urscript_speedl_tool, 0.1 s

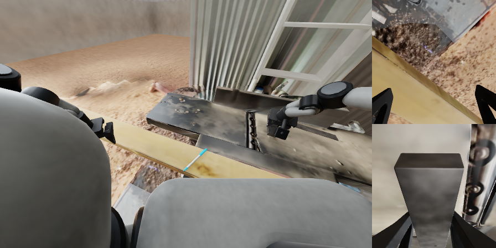R 441 411 383, 14 95 27, -88 -1 48, 37. L -307 332 216, 0 100 -1, -91 0 -41, 89. Base. Camera 476, 0 72 69, 100 0 0

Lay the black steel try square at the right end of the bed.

speedl(in_tool([-0.065, -0.251, 0.020, 0.04, -0.01, 0.20]), a=5) # right
rq_move(255) # right
speedl(in_tool([0.000, 0.000, 0.000, 0.00, 0.00, 0.00]), a=5) # left
rq_move(2) # left
set_base([0.000, 0.000, 0.00])
